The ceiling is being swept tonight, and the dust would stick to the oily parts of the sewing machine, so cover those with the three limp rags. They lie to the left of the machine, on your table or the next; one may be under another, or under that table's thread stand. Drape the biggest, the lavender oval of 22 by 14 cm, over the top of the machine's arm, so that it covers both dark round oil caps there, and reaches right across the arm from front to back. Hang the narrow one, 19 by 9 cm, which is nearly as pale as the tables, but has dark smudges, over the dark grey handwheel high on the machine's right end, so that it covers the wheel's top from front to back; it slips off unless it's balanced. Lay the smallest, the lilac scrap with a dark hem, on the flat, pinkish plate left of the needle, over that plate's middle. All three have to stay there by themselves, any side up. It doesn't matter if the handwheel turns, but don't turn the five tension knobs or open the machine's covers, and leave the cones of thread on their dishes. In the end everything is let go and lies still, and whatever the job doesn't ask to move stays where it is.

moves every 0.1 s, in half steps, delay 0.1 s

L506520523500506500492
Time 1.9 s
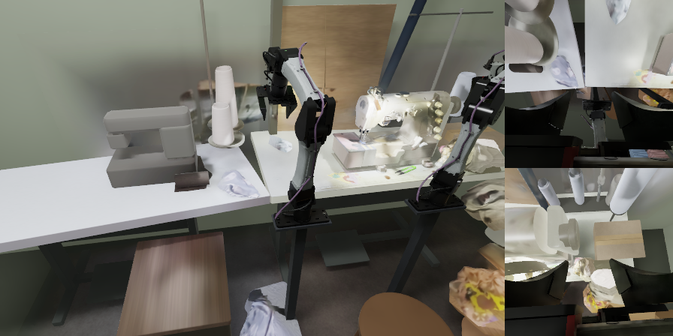C534 R734614541489556582599503512087 L517615508491588547599502515087

L513538545502512500492
L516552563502516500495
L516554575504516500493
L515554583508518499493
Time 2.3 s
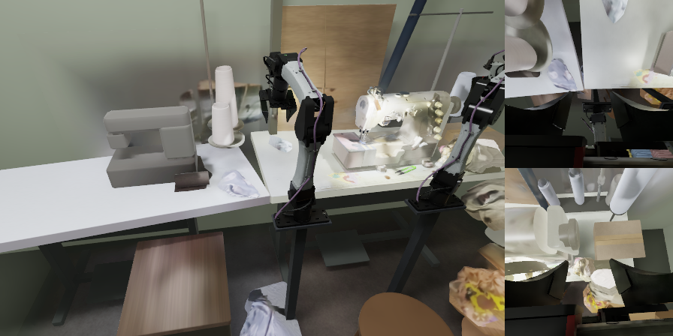C534 R734614541489556582599503512087 L520622514494589546600502510077

L516552583508518499495
L518552583508520499492
L521552586510522499492
L523552584510524497495
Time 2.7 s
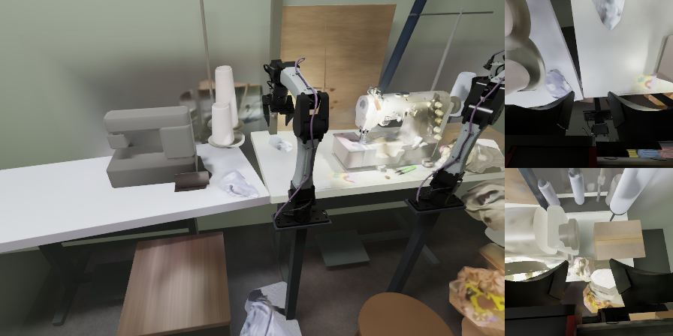C534 R734614541489556582599503512087 L521631525496588547600502503066

L525554584510524497492
L527554584510524497493
L526554582508524497495
L526556582508524495492
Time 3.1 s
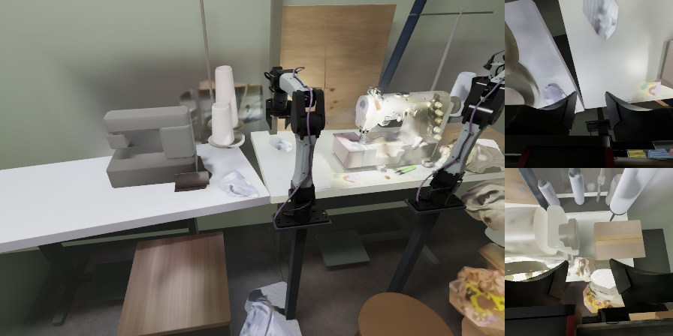C534 R734614541489556582599503512087 L524640536501588548600502494059

L526556582508526495492
L528554580508526495495
L530554581508526495492
L531552583510526495493
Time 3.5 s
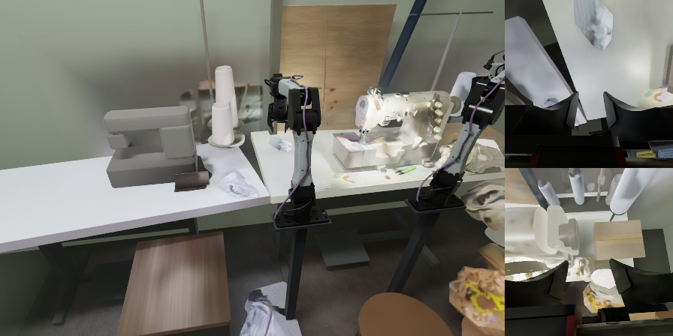C534 R734614541489556582599503512087 L526651546506588548599501485049

L531546583512526497500
L529538589514526497492
L530532593516526496492
L530532593516526494495
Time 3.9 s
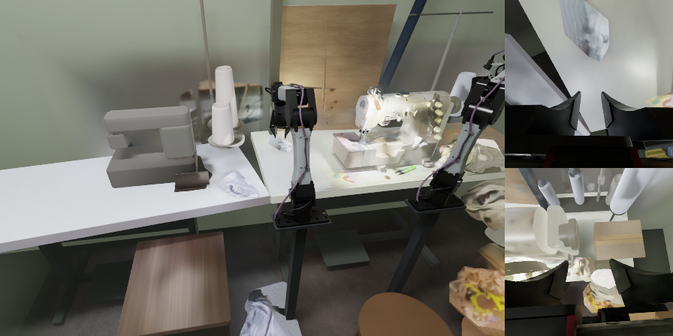C534 R734614541489556582599503512087 L529661556511588547597501476038

L529538589514526495492
L531540587512526495493
L531536583512524495495
L529522563510520495500
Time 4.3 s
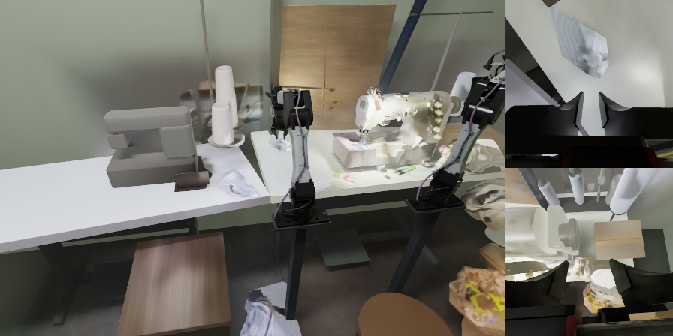C534 R734614541489556582599503512087 L531670568515587547595501468031

L526516554510520495492
L523512548510518495493
L523514548510518495495
L522516542508516495500
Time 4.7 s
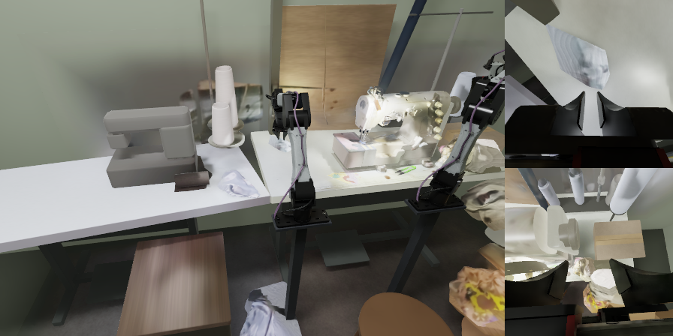C534 R734614541489556582599503512087 L533674574518586548593501463024

L524516538506514495500
L522510534506514495500
L521506532506514495500
L521506528506512495500
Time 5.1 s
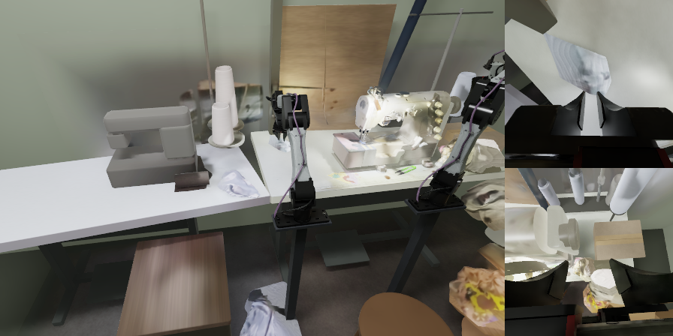C534 R734614541489556582599503512087 L534676577519585548592502460024

L521508526504512496500
L521510524503512494500
L520508520503512494500
L517506512501510494500
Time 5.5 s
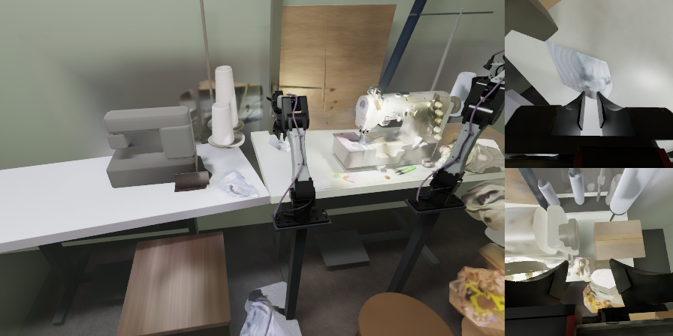C534 R734614541489556582599503512087 L534678580520585549591502459024

L517502510502508496500
L517500510502508496500
L517500510502508496500
L515502511502508496500
L515504505500508496500
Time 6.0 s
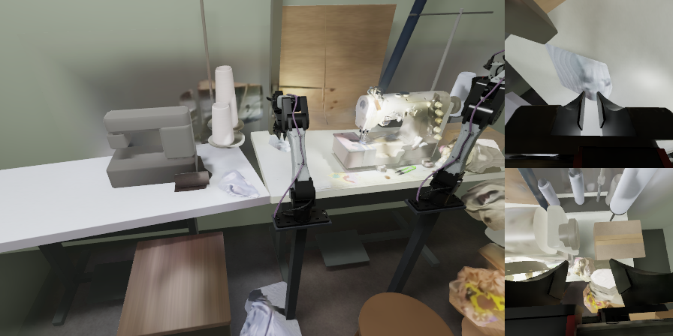C534 R734614541489556582599503512087 L535677581522584550590502457024

L510504499500506496500
L506502497
L502500496
hold
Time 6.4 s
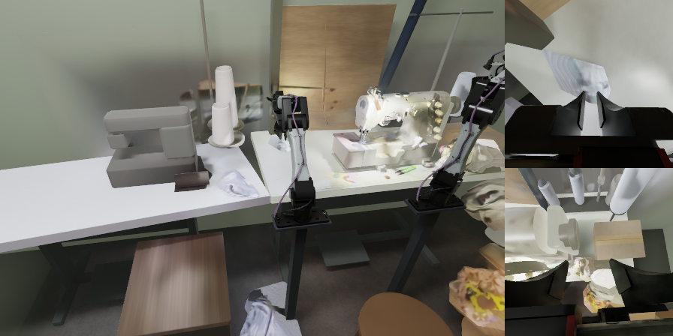C534 R734614541489556582599503512087 L536678581524583549589501455024

hold
L498502496
L498502496
L498500496
L498502496
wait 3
R474492487498502498489 L498516498498498500482
R451482473495502494489 L498530498498498500482
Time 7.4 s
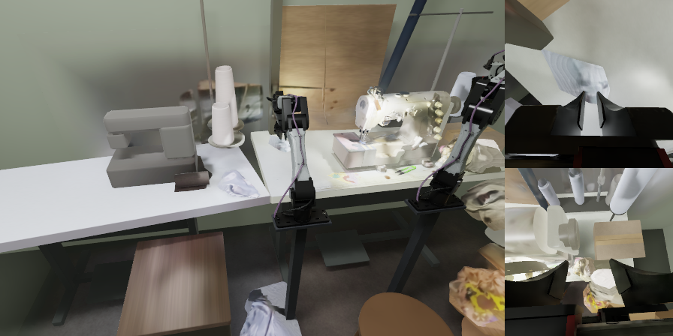C534 R734614541489556582599503512084 L536678581525584549589501454015

R427472459495504492493 L498542498498498500490
R434464467499502492500 L498540502
R428466461497504494489 L497534508502498500496
R425476457492506499489 L497530512
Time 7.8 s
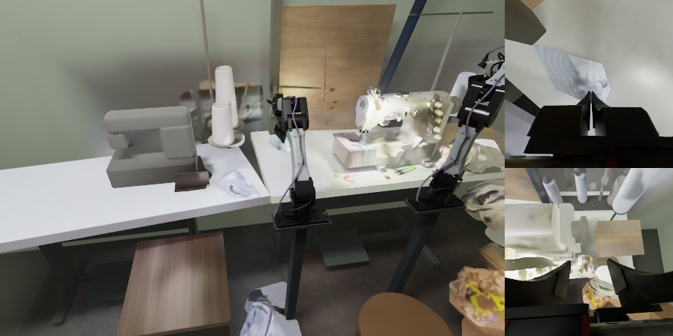C534 R725609537493556582599495511073 L537682580525585547589499454000

R415484452488508501493 L497532512
R431486459490506501500 L499530510
R431484455490508501488 L497530510
R431488451488508501488 L499530510
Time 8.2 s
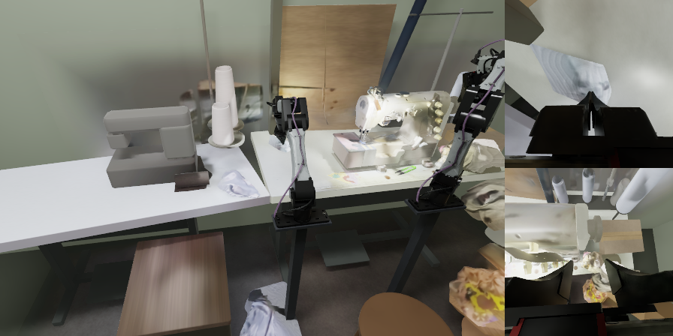C534 R715605532496558581599492510062 L537684580525585547589499454000

R418486448488508501493 L499532510
R435490454490508501500 L499528508
R435490452490508499489 L499528506
R433494451488508499489 L499528506
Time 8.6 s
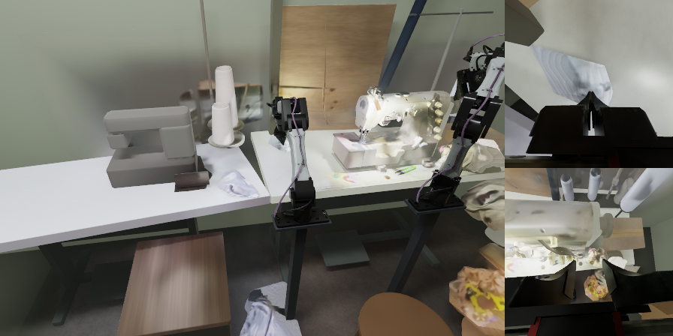C534 R705602527499560580599489510051 L536685581525584548589500454000

R420494448486508499493 L498528504
R416494442488506497491 L508526477496488500500
R417496440487504495491 L515526448492478501500
R424500443487504495494 L516524424488468499500
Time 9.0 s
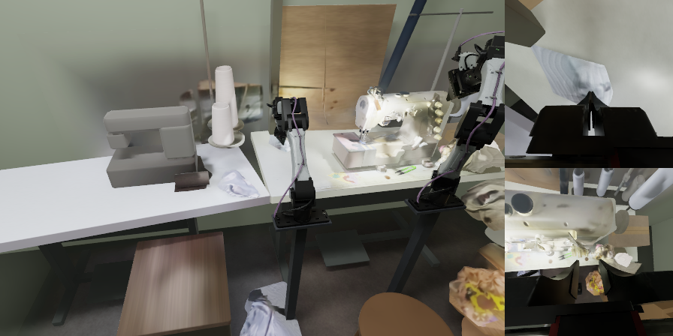C534 R690601522497564577598487515037 L537685581524582552590501457000

R428510449487502493500 L524524405480462500500
R433516453487500493500 L525524395474460501500
R439520454487500491500 L525522391472458501500
R443530458485500491500 L523522387472456501500
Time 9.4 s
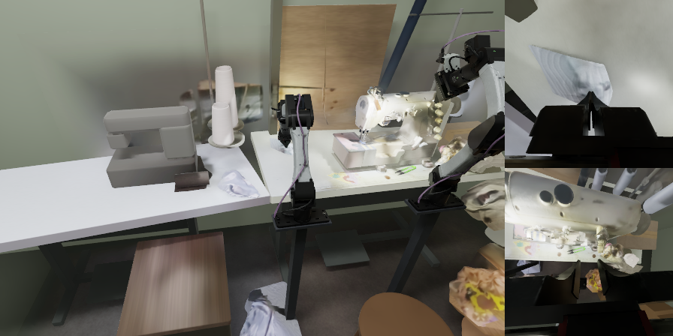C534 R674602516489567573595485528036 L541685570517583553595499470000

R446536463485498491500 L518522386472456501500
R448542467487498491500 L516520384470456501500
R475528474491504493500 L509520409474466501500
R475526476495502492500 L509518407474464501500
